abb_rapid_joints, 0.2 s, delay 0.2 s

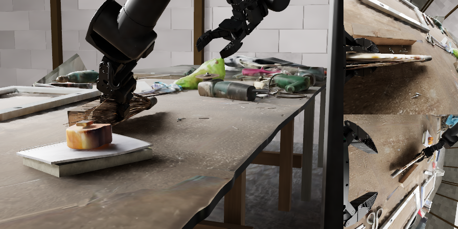R joints 42 -73 21 -79 -28 -46 13, 225 -377 175, 55 61 -57, 81 -57 17, 101. L joints -34 26 -77 -48 -8 -24 -13, 408 38 35, 29 -70 -66, -88 8 -47, 19. Camera -23 1308 243, 21 -96 -16, -98 -21 0
T_ROB_R: MoveAbsJ [42.2,-73.1,20.8,-79.5,-28.2,-46.2,13.5], vmax, fine, tool0;
T_ROB_R: g_MoveTo 100.6;
T_ROB_L: MoveAbsJ [-33.7,26.3,-76.8,-47.6,-8.3,-23.7,-12.7], vmax, fine, tool0;
T_ROB_L: g_MoveTo 19.0;

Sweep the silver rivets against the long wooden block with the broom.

T_ROB_R: g_MoveTo 100.2;
T_ROB_L: MoveAbsJ [-33.8,26.3,-76.6,-47.6,-8.1,-23.6,-12.7], vmax, fine, tool0;
T_ROB_L: g_MoveTo 0.0;
